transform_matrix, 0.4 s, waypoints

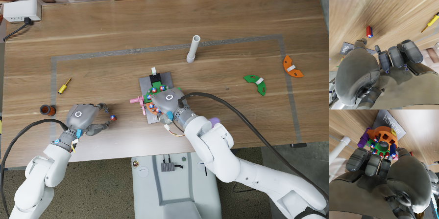R 463 42 151, -3 14 -99, -100 -9 2, 14, tips -51 -149 233, -51 -169 232, -27 -142 136, -6 -143 132, 16 -145 128. L 469 241 86, 4 -26 -97, 100 2 3, 31, tips -49 148 226, -48 188 227, -21 153 128, -1 156 123, 20 157 118. Camera 347 29 888, 16 -2 -99, -11 -99 0
right matrix: 0.086 -0.996 -0.031 0.463 -0.986 -0.089 0.140 0.042 -0.142 0.019 -0.990 0.151; gripper: 0.014; thumb: -0.051 -0.149 0.233; index: -0.051 -0.169 0.232; middle: -0.027 -0.142 0.136; ring: -0.006 -0.143 0.132; little: 0.016 -0.145 0.128
left matrix: -0.016 0.999 0.037 0.469 0.966 0.025 -0.258 0.241 -0.259 0.031 -0.965 0.086; gripper: 0.031; thumb: -0.049 0.148 0.226; index: -0.048 0.188 0.227; middle: -0.021 0.153 0.128; ring: -0.001 0.156 0.123; little: 0.020 0.157 0.118

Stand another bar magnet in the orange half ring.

right matrix: 0.086 -0.996 -0.031 0.467 -0.987 -0.090 0.134 0.047 -0.137 0.019 -0.990 0.137; gripper: 0.000
left matrix: -0.015 0.999 0.037 0.469 0.966 0.024 -0.258 0.241 -0.259 0.032 -0.965 0.086; gripper: 0.034; thumb: -0.049 0.149 0.226; index: -0.047 0.188 0.227
